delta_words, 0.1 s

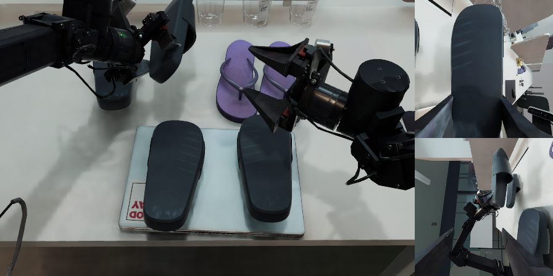R 74 436 467, -83 -1 56, -1 100 1, 87. L -74 508 593, 61 59 53, 67 -74 4, 70. Camera 674, 1 79 62, 100 -1 0

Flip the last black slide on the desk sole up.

R left 1 down 7 near 1 tipnear 1 open 1 L down 19 away 9 tipnear 2 cw 1 tipleft 11 close 40
